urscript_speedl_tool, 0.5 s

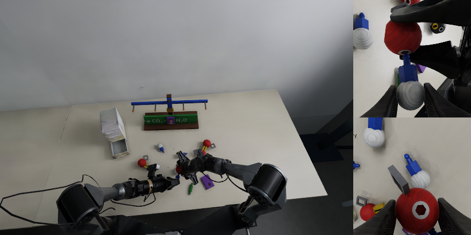R -5 903 305, -43 88 18, 47 39 -79, 45. L -33 892 242, 78 57 28, 62 -78 -13, 29. Camera 983, -2 83 56, 100 3 0

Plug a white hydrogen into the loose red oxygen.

speedl(in_tool([0.000, 0.000, 0.000, 0.00, 0.00, 0.00]), a=5) # right
rq_move(255) # right
speedl(in_tool([0.005, 0.000, 0.003, 0.00, 0.00, 0.00]), a=5) # left
rq_move(255) # left
